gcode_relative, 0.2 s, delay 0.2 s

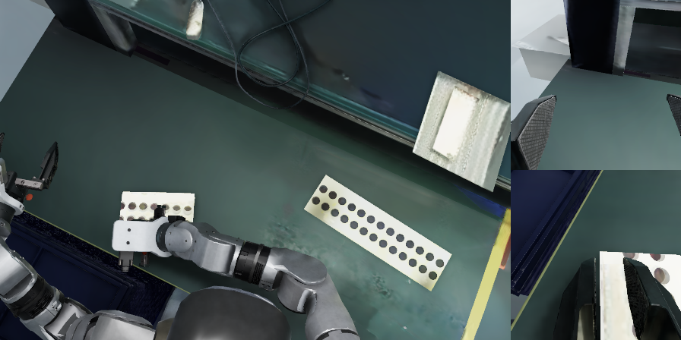R 147 240 28, -4 79 -62, 97 17 15, 19. L 238 392 182, 96 5 -26, 6 -100 1, 82. Camera 101 -6 959, 22 5 -97, 24 -97 0

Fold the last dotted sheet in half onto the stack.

T1 G91 G1 X0.6 Y-5.4 Z11.2 A1.5 B0.3 C0.4 S36.4
